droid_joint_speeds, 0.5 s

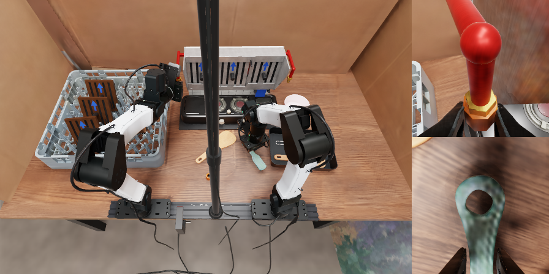R joints 17 100 54 -51 0 -8, 252 -174 34, -5 -2 -100, 42 -91 0, 21. L joints -14 84 53 7 5 3, 440 131 240, 86 -31 -40, -34 -94 0, 22. Camera -196 12 880, 52 1 -86, 1 -100 -1

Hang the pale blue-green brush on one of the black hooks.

[0.00, 0.00, 0.00, -0.01, 0.00, 0.01, 1.00, 0.00, 0.00, 0.00, 0.00, 0.00, 0.00, 0.92]
